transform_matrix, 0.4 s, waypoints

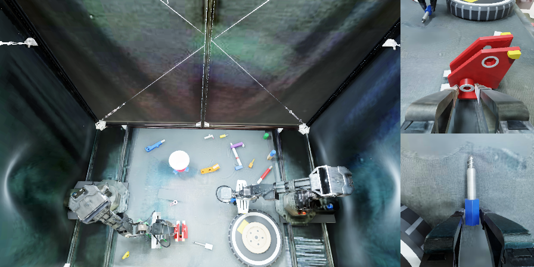R 10 -167 23, 0 28 -96, 100 -2 0, 18. L -133 128 26, 5 -88 -47, -100 -5 0, 21. Camera -213 27 1238, 44 -1 -90, 1 -100 2
right matrix: 0.025 1.000 0.003 0.010 0.961 -0.025 0.275 -0.167 0.275 -0.004 -0.961 0.023; gripper: 0.018
left matrix: 0.029 -0.999 0.046 -0.133 -0.473 -0.054 -0.879 0.128 0.880 0.003 -0.474 0.026; gripper: 0.021

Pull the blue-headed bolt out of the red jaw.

right matrix: 0.035 0.999 0.001 0.013 0.965 -0.034 0.261 -0.170 0.261 -0.008 -0.965 0.018; gripper: 0.000
left matrix: 0.060 -0.991 0.120 -0.180 -0.467 -0.134 -0.874 0.122 0.882 -0.003 -0.471 0.023; gripper: 0.000
